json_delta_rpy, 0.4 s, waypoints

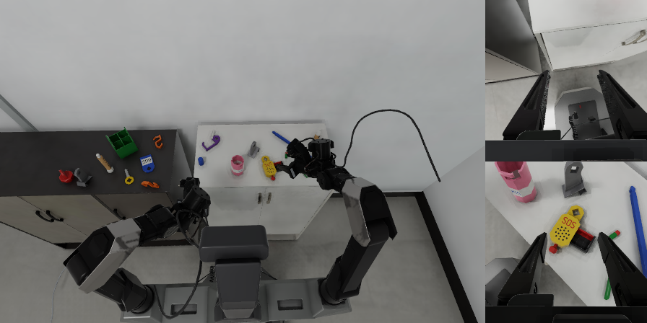R 416 -186 132, 59 56 -58, 70 -72 2, 58. L 280 124 105, 64 -14 -76, -16 -99 5, 52. Camera -81 -7 958, 52 -3 -86, -4 -100 1

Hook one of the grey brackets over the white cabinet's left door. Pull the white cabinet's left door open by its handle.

{"right": {"position": {"x": 92.9, "y": 70.2, "z": -70.6}, "rotation": {"roll": 0.4, "pitch": -5.9, "yaw": 13.2}}, "left": {"position": {"x": 18.5, "y": -130.5, "z": -99.1}, "rotation": {"roll": 7.0, "pitch": -0.9, "yaw": 2.2}, "grip": 0.34}}
